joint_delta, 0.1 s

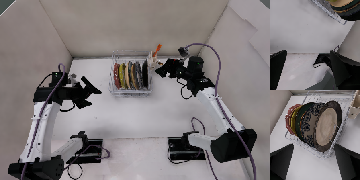R joints 8 71 62 -11 -29 19, 363 -164 296, 75 59 -30, 43 -78 -46, 84. L joints 1 61 68 -66 24 -42, 220 220 250, 49 -41 -77, 42 -67 61, 88. Camera -105 8 852, 52 -2 -86, -3 -100 0

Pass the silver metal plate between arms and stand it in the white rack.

R472497485408481471501
